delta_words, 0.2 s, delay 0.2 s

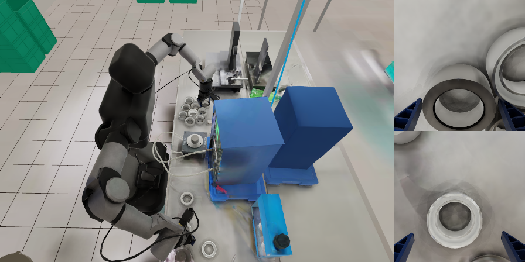R -66 1068 145, 14 96 23, 86 0 -52, 89. L 60 1107 1013, 0 100 0, -72 0 -70, 76. Camera 1143, 0 82 57, 100 0 0

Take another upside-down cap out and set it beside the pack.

R right 0 tipaway 0 open 1 L right 1 up 5 close 50
